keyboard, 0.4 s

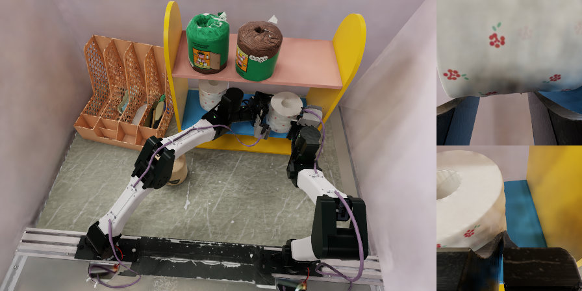R 304 741 559, 19 8 98, 98 2 -19, 0. L 211 734 630, 96 14 25, -10 98 -16, 55. Camera 933, 2 85 52, 100 -2 0

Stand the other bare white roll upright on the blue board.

R> d14 f1 s10 k1 L> a26 r16 w20 i2 q2 l1 x1
